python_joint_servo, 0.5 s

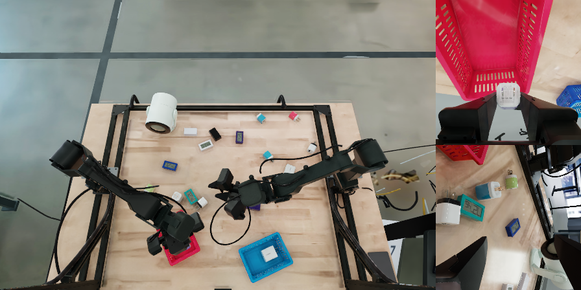R joints 15 101 60 10 23 -60, -54 29 151, 19 85 -48, 36 40 84, 54. L joints -29 97 62 -28 10 33, -218 133 86, -37 -31 -88, 45 -88 12, 28. Camera -292 21 1027, 43 0 -91, 0 -100 0
right.servo_j([0.253, 1.770, 1.047, 0.166, 0.405, -1.054])
right.gripper.move(0.054)
left.servo_j([-0.510, 1.689, 1.077, -0.492, 0.171, 0.573])
left.gripper.move(0.028)

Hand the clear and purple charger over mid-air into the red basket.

left.servo_j([-0.511, 1.773, 0.968, -0.299, 0.171, 0.581])
left.gripper.move(0.000)
